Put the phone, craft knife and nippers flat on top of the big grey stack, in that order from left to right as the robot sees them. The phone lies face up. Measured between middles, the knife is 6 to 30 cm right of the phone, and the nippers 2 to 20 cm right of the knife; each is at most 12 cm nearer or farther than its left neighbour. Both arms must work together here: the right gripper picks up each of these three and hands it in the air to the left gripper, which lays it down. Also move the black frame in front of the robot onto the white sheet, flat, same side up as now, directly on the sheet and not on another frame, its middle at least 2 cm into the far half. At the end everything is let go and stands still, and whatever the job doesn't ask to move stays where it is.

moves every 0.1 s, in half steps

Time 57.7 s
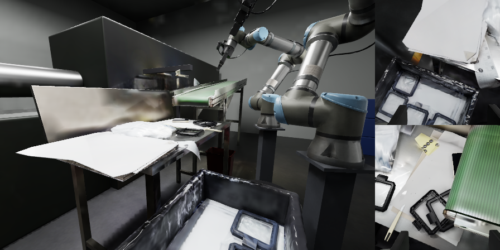C510 R556456563453588506512500599087 L535454382452587505512501599087

R479526506501486489500
R460552512502474479500
R438574514507462469472
R433578512513460467472
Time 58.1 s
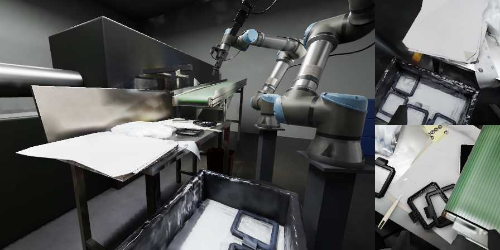C510 R549466565465594502495496600077 L535454382452587505512501599087

R428582509519458467474
R429582509522458468491
R428582509522456470500
R428582509521456471500
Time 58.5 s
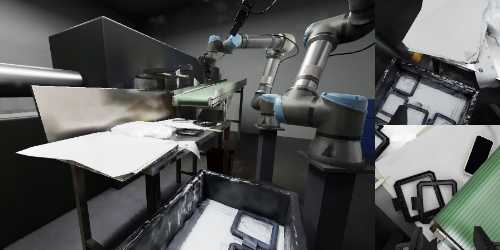C510 R535481567484598508466487593059 L535454382452587505512501599087

R426582510521456471500
R428582511521456471500
R427582514522454470500
R427582515523454472500
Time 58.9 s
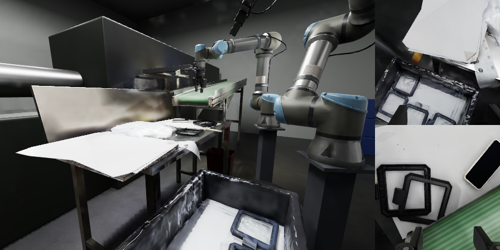C510 R522496569499598519438484577059 L535454382452587505512501599087

R427580520524454474500
R429580521524456474500
R431582527524458474500
R431582529526460476500
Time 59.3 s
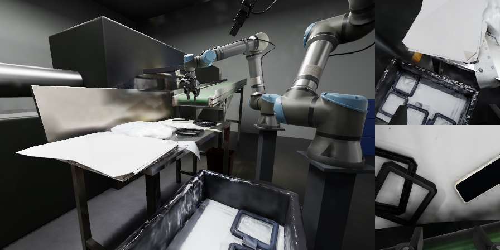C510 R509511573507593535417486554059 L535454382452587505512501599087

R436582538526462476500
R437582542526464476500
R444582550526466476500
R445582552527468477500
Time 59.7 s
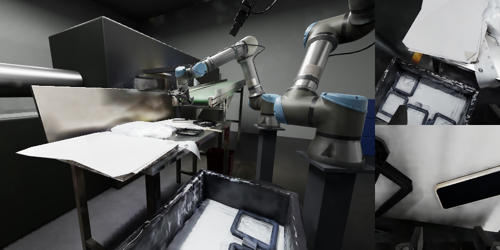C510 R498527582511584552405493531059 L535454382452587505512501599087

R445580554529468479500
R442582551530468481500
R449570540527470486500
R456558528522472491500
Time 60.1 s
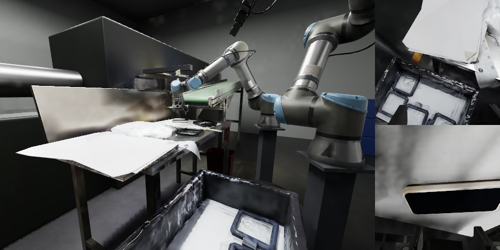C510 R488540590507572569401499511059 L535454382452587505512501599087

R475532514513484496500
R491516505506494498500
hold
hold
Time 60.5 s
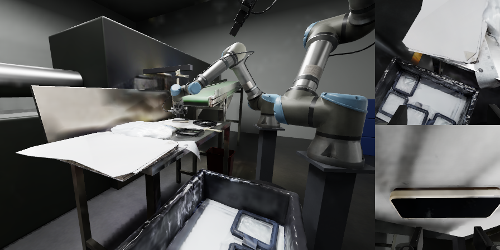C510 R486543592505569572400500507059 L535454382452587505512501599087

hold
R502510527
R503518553
R508524581
R507524588
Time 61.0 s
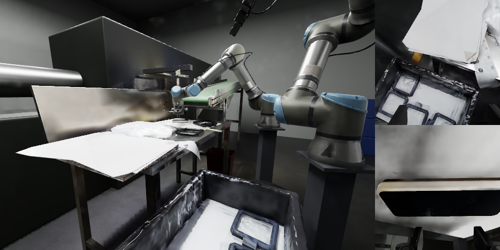C510 R486546601505570572400500507059 L535454382452587505512501599087

R507530579
R507536565
R504538534
R502536514
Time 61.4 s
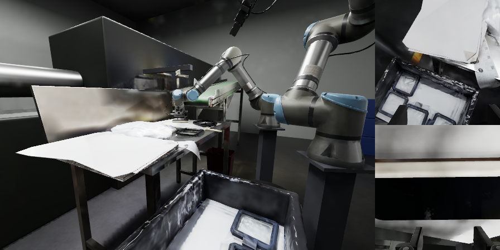C510 R487552611505570572400500507059 L535454382452587505512501599087

R498522480500498500500
R496510459500494500500
R491502440500482500500
R487498435500472500500
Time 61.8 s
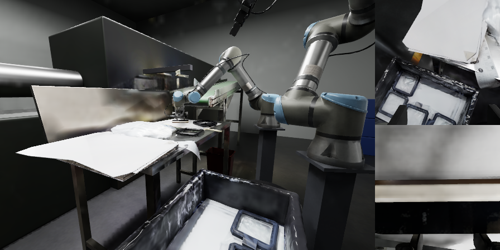C510 R486554604500569572400500500059 L535454382452587505512501599087

R487500435500464500500
R488498439500462500500
R491498450500466500500
R494498460500470500500
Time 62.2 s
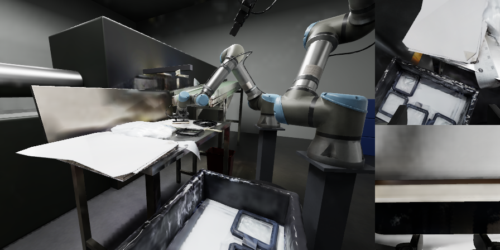C510 R484554594484569570403500478059 L535454382452587505512501599087

R495474476497482497500
R495450485494488493500
R484446474477480478500
R471460459462466463500
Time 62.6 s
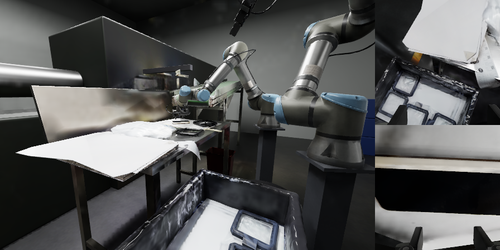C510 R482548589482577561407506465059 L535454382452587505512501599087

R465480446451452448528
R467490445449446442528
R477500452451438440526
R484504461453436439513
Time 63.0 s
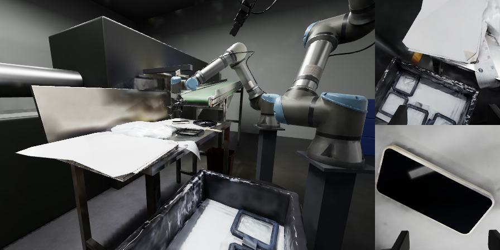C510 R477546579499596529431520431087 L535454382452587505512501599087

R497502476457432440500
R501498483457432440500
R512496492459430441500
R514494498460428443500
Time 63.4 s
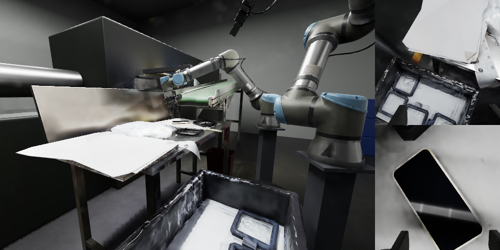C510 R477546576525596510470517406087 L535454382452587505512501599087

R517492501466428443500
R515492502472428442500
R510494499485442450500
R503496495495454462500
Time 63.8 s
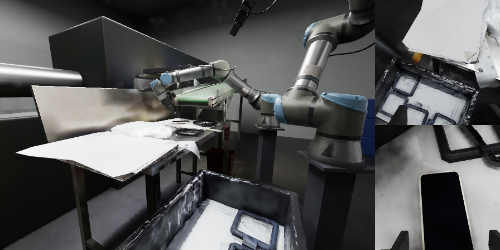C510 R480544576556582513521501402087 L535454382452587505512501599087

R499498496501478481500
R499500498502492491500
hold
hold
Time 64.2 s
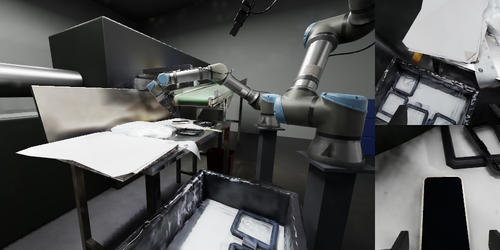C510 R480543575560578517527500404087 L535454382452587505512501599087

hold
hold
R506522505
R512544507
R519554507
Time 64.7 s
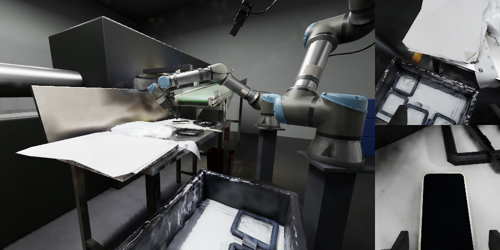C510 R481549576560578517527500404087 L535454382452587505512501599087

R519546507
R514532506
R510524505
R505510503499498502460
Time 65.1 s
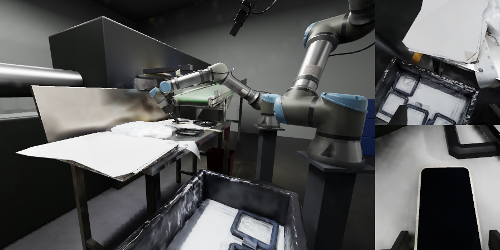C510 R484556577560578517527500404086 L535454382452587505512501599087

R502502501499498502460
R500496500500498500460
R500496500500500500460
R500496500500500500460
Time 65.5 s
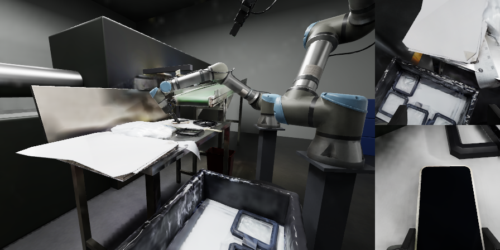C510 R484556577559579517528500404072 L535454382452587505512501599087

R502502499500500500460
hold
R498496501
hold
hold
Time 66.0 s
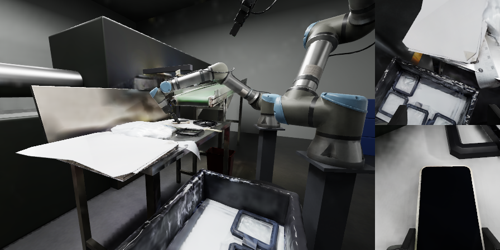C510 R484556577559579517528500404072 L535454382452587505512501599087

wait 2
R498476494500502500490 L486518531500516500500
R495452489501506502490 L471536563502532501500
R503436453498532509490 L452558604504554499500
R514438421499556517490 L446566619506562498500
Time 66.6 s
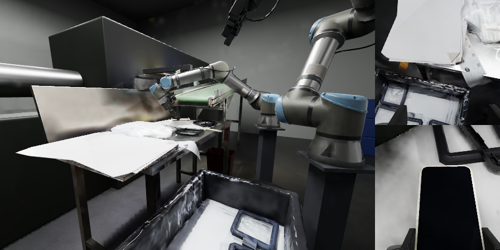C510 R484548572558581510516500401072 L529461395454587517534499594087

R528442383499580519490 L440572628505570496500
R531446372501588518490 L440570628506568498500
R529450360500596513490 L440572628506568498500
R525452359499596511490 L442570628506566500500
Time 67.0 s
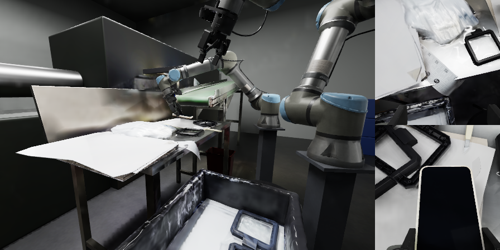C510 R489538548546586480460500408072 L518474419468587538571495570087

R522454358497594505490 L444570627504564501500
R522456358496592501490 L444570627505564503500
R519458361493590498490 L445572629505562503500
R518458363490588495490 L444572627506560505500
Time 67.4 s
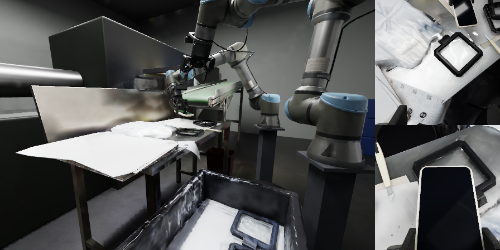C510 R493530522525586455415497447072 L507487442485585551593495536087

R517460368488580493490 L446572627506558507500
R518462371484576490490 L448574626509558508500
R516464385485568492490 L451576623508554506500
R515466395486562494490 L454576618508550506500
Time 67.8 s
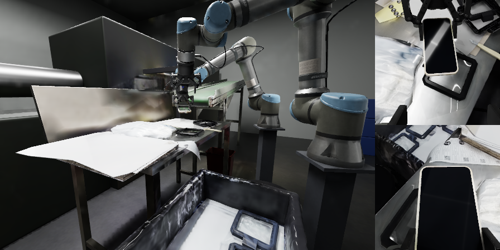C510 R495523499504580441400499492072 L498501465501582557600498501087

R511474424493546498490 L470564588506534505500
R508482443496534499490 L485554563505520503500
R503492474500516500490 L498530530
R503498489500506500490 L500514513
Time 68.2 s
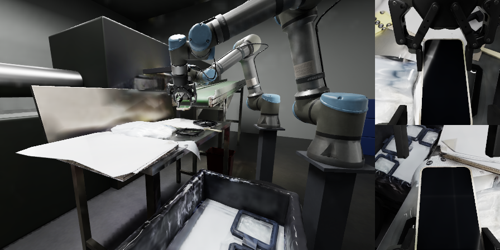C510 R497519490493579439401500511072 L495509475507581559599500488087

hold
hold
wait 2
L503518516
L505536530502500499500
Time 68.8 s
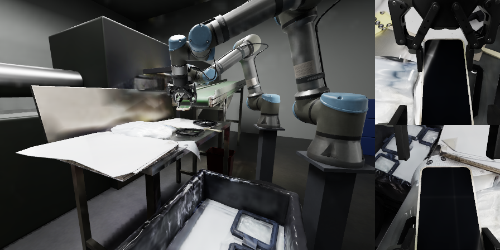C510 R497519490493579439401500511072 L495511477507581559599500488087

L505548538
L504546534
L504536526
L504528520
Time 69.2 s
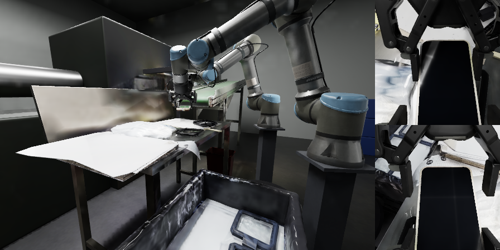C510 R497520490493579439401500511072 L496518483507580559599500488087

L503514510502500499460
L502510508502500499460
L501504504500500500460
L500504500500500500460
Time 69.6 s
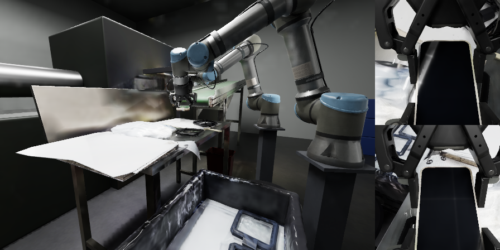C510 R497520490493579439401500511072 L496520484507580560599500488071

L500502500500500500460
L500500500500500500460
hold
hold
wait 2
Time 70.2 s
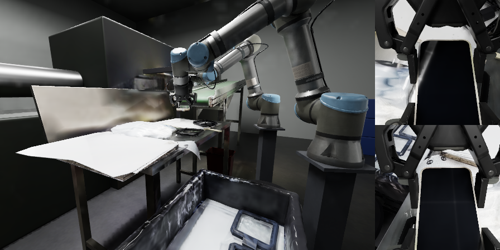C510 R497520490493579439401500511072 L496520484507580560599500488071

R500498500500500500516
R499498502500500500515
R499496502500500500516
R499496504500500500510
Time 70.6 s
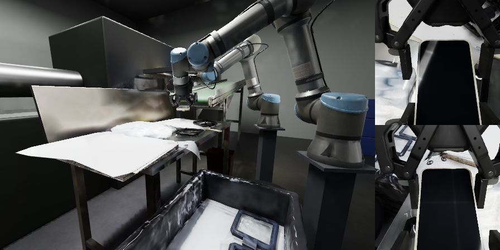C510 R497519490493579439401500511087 L496520484507580560599500488071

R501480518 L495502468
R503464530 L490502438500498500490
R510464539500494500500 L467510397498482501490
R517478537502488501500 L450514381498468499490
